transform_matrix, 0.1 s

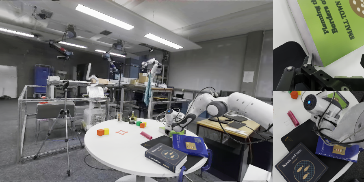R 785 -274 37, 20 -59 -79, -54 -74 41, 87. Camera 68 939 549, 73 -67 -7, -67 -74 8
matrix: 0.821 -0.537 0.197 0.785 -0.341 -0.736 -0.585 -0.274 0.459 0.413 -0.787 0.037; gripper: 0.087

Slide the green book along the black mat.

matrix: 0.793 -0.588 0.160 0.756 -0.416 -0.714 -0.563 -0.306 0.445 0.380 -0.811 0.042
